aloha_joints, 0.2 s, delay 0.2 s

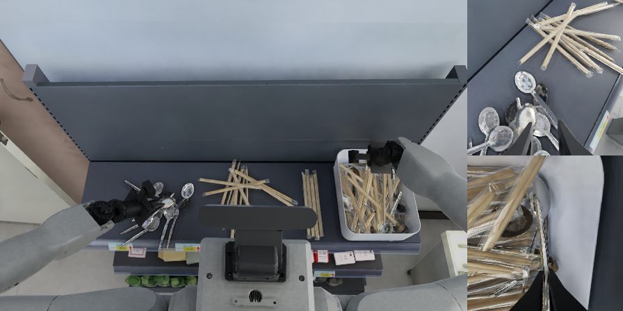R joints -63 -72 90 96 -3 -22 42, 573 -414 107, 33 8 -94, 94 -2 33, 6. L joints 44 93 -85 -124 56 6 13, 393 288 161, 44 -61 -66, -81 -58 0, 23. Camera -48 19 1330, 46 3 -89, 2 -100 -2
[0.767, 1.622, -1.480, -2.163, 0.976, 0.103, 0.219, 0.26, -1.104, -1.254, 1.565, 1.683, -0.061, -0.377, 0.740, 0.06]

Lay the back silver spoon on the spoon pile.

[0.767, 1.622, -1.480, -2.163, 0.977, 0.103, 0.219, 0.27, -1.127, -1.293, 1.553, 1.720, -0.061, -0.383, 0.766, 0.00]
